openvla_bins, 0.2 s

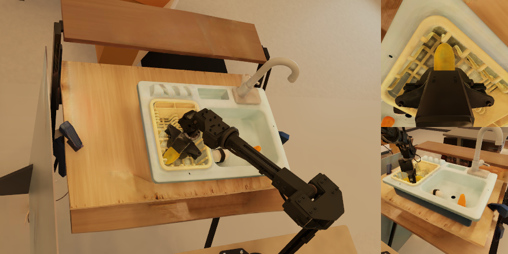R -31 53 893, -35 45 82, -73 -68 6, 31. Camera 780, 40 -45 -80

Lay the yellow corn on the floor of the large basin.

136 121 116 126 129 129 0
